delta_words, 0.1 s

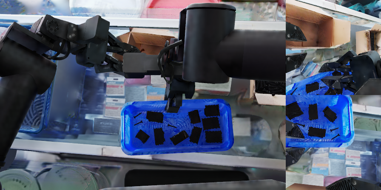R -39 827 154, -21 95 -22, -2 22 97, 19. L -115 794 251, 70 71 -10, -14 0 -99, 25. Camera 860, -13 97 21, 99 13 0

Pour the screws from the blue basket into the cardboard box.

R down 3 near 1 tipaway 0 open 1 L right 2 down 3 tipaway 0 close 1
